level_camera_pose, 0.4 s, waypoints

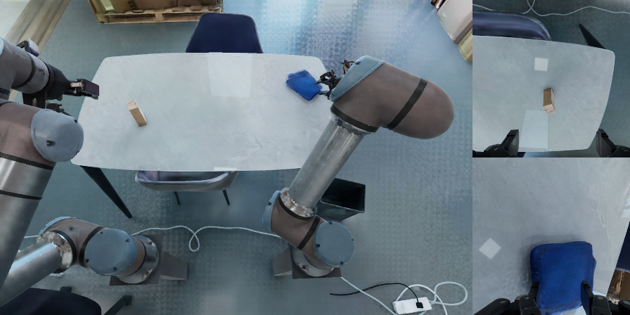R 385 889 814, -46 71 54, -46 -71 53, 49. L -422 535 459, -5 89 46, -100 -3 -5, 88. Camera 958, 0 89 45, 100 0 0
R596722454454571554454429553049 L395634365495589546400497495088

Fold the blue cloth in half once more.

R595731455454571553454429554041
